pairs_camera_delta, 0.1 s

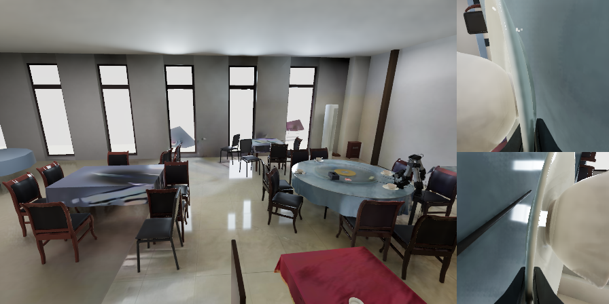R 2682 386 3450, -40 14 91, -19 -98 7, 6. L 2361 504 2985, -92 40 1, 39 89 24, 7. Camera 1235, 0 -97 -25

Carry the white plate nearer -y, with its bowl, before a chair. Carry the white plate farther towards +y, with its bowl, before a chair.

R: position x=+38 y=-22 z=+54 rotation rx=+1.0 ry=+9.7 rz=+4.3 grip=-6 | L: position x=-29 y=-7 z=+5 rotation rx=+1.4 ry=+1.2 rz=+3.3 grip=-7
